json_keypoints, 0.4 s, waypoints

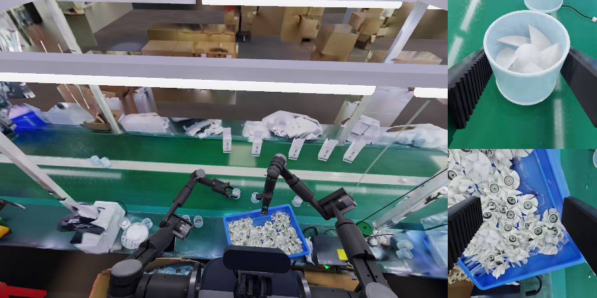R 442 -120 240, 0 -2 -100, 99 -17 1, 62. L 649 32 41, 7 -80 -60, -100 -9 1, 55. Camera -96 67 1258, 69 5 -72, 7 -100 0
{"right": {"points": [441.4, -117.4, 359.5, 401.4, -113.3, 239.3, 482.1, -126.8, 239.8]}, "left": {"points": [640.4, 127.9, 112.8, 611.4, 28.8, 41.0, 685.8, 35.5, 40.7]}}

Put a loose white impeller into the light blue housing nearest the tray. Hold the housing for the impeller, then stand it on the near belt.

{"right": {"points": [441.4, -117.4, 359.4, 400.4, -113.3, 239.2, 483.2, -127.0, 239.7]}, "left": {"points": [641.4, 130.4, 100.8, 614.4, 32.3, 28.0, 684.6, 38.2, 28.1]}}
